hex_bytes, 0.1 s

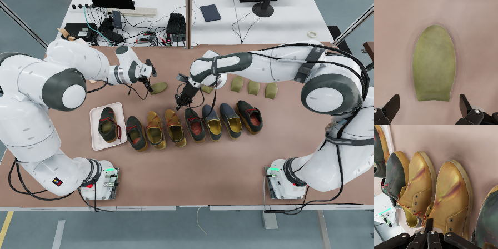R -62 778 396, -54 71 -44, 73 66 18, 0. L -272 880 619, 15 99 8, 46 0 -89, 88. Camera 931, -1 94 35, 100 1 0

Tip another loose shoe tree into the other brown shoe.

800800800800800800FFF800800800800800800000
